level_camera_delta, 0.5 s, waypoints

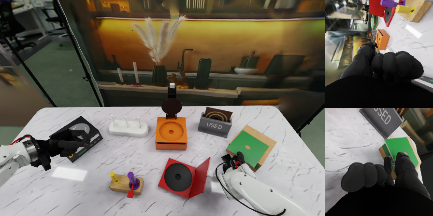R 323 632 323, 55 0 83, 0 -100 0, 24, tips 0 -128 192, 4 -173 193, 10 -130 121, 20 -128 110, 29 -125 98. L -296 475 314, 98 -16 -13, 20 68 70, 0, tips -23 156 175, -29 170 178, -16 137 116, -2 136 108, 9 134 100. Camera 702, -2 71 71, 100 2 0

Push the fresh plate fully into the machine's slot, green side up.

R515498513500500500503t501499500i500501500 L500500500500500500500t500500500i500501500
